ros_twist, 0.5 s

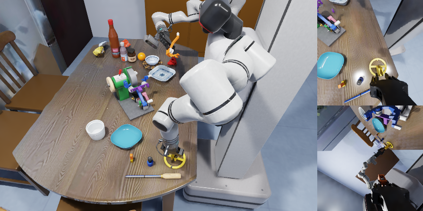R 236 -120 331, -30 95 1, -70 -21 -68, 24. L 173 292 93, -6 -24 -97, -97 24 1, 31. Camera 158 725 807, 11 -70 -71, -99 -15 -1

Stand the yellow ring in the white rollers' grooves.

right_twist: {linear: {x: 0.000, y: 0.000, z: 0.000}, angular: {x: 0.00, y: 0.00, z: 0.00}}
right_gripper: {position: 0.000}
left_twist: {linear: {x: -0.008, y: -0.007, z: -0.026}, angular: {x: 0.00, y: 0.00, z: 0.00}}
left_gripper: {position: 0.030}
